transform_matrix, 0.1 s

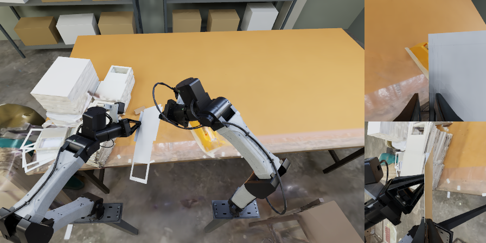R 251 10 393, 35 70 -62, 10 -68 -72, 1. L 285 121 296, 60 -67 -45, -35 -72 60, 16. Camera -157 -36 947, 57 -4 -82, -3 -100 3
right matrix: 0.931 0.098 0.351 0.251 -0.194 -0.683 0.704 0.010 0.309 -0.724 -0.617 0.393; gripper: 0.001
left matrix: 0.724 -0.347 0.596 0.285 0.204 -0.717 -0.666 0.121 0.659 0.604 -0.448 0.296; gripper: 0.016

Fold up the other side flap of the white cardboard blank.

right matrix: 0.936 0.073 0.343 0.249 -0.198 -0.698 0.688 0.011 0.289 -0.713 -0.639 0.384; gripper: 0.000
left matrix: 0.732 -0.348 0.586 0.282 0.180 -0.730 -0.659 0.120 0.657 0.588 -0.471 0.290
